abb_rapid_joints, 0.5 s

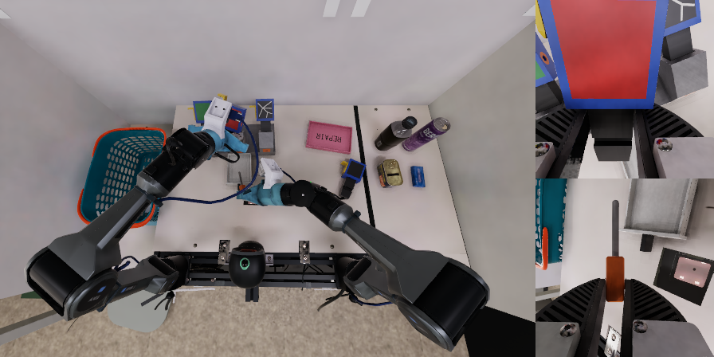R joints 40 90 -51 58 30 -9, 229 50 108, 14 69 -71, 17 -72 -67, 16. L joints -33 94 -77 17 45 -19, 408 102 170, 59 -12 -80, -32 -94 -10, 36. Camera 111 -27 698, 28 1 -96, 1 -100 -1
T_ROB_R: MoveAbsJ [40.2,90.3,-51.5,57.6,30.2,-8.7], vmax, fine, tool0;
T_ROB_R: g_MoveTo 15.6;
T_ROB_L: MoveAbsJ [-33.0,94.2,-77.5,17.0,44.6,-19.1], vmax, fine, tool0;
T_ROB_L: g_MoveTo 35.9;

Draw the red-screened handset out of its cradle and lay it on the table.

T_ROB_R: MoveAbsJ [46.4,79.6,-49.9,33.7,38.5,8.8], vmax, fine, tool0;
T_ROB_R: g_MoveTo 0.0;
T_ROB_L: MoveAbsJ [-32.7,84.1,-64.0,4.5,43.4,2.3], vmax, fine, tool0;
T_ROB_L: g_MoveTo 0.0;
